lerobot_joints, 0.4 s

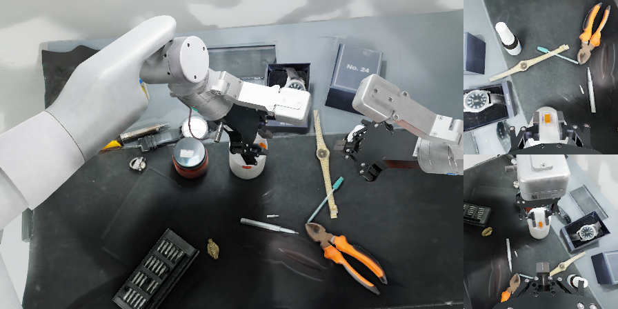R joints 38 82 -33 -123 62 46 39, 373 -165 238, 32 63 -71, 89 -45 1, 0. L joints -88 18 98 -71 -41 21 -64, 429 -58 134, -18 -49 -85, -94 34 0, 23. Camera 113 21 1066, 31 -3 -95, -10 -100 0
{"right_j1.pos": 38.0, "right_j2.pos": 82.4, "right_j3.pos": -33.2, "right_j4.pos": -123.2, "right_j5.pos": 61.6, "right_j6.pos": 46.0, "right_j7.pos": 38.6, "right_grip.pos": 0, "left_j1.pos": -88.4, "left_j2.pos": 18.3, "left_j3.pos": 98.5, "left_j4.pos": -71.1, "left_j5.pos": -41.4, "left_j6.pos": 20.9, "left_j7.pos": -63.7, "left_grip.pos": 32}

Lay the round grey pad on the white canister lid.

{"right_j1.pos": 38.0, "right_j2.pos": 82.4, "right_j3.pos": -33.2, "right_j4.pos": -123.2, "right_j5.pos": 61.6, "right_j6.pos": 46.0, "right_j7.pos": 38.7, "right_grip.pos": 0, "left_j1.pos": -96.1, "left_j2.pos": 21.8, "left_j3.pos": 99.8, "left_j4.pos": -71.7, "left_j5.pos": -45.2, "left_j6.pos": 20.1, "left_j7.pos": -69.2, "left_grip.pos": 34}
